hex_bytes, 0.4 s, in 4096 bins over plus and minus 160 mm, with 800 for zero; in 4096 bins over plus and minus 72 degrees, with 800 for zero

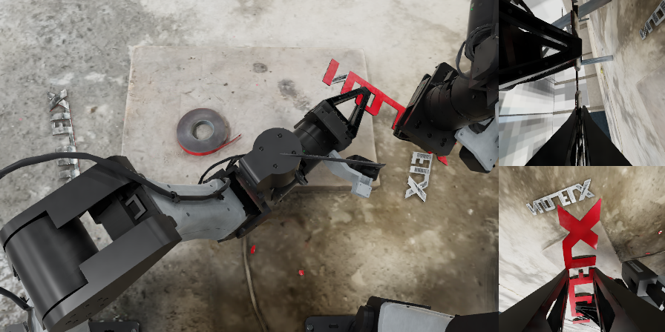R 258 532 287, -8 96 27, -52 19 -83, 36. L 190 527 323, 73 -12 68, -9 96 26, 6. Camera 700, 6 93 38, 100 -6 0

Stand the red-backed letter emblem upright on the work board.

8008008008008008005D87F880F7FC7FA7F5810FFF
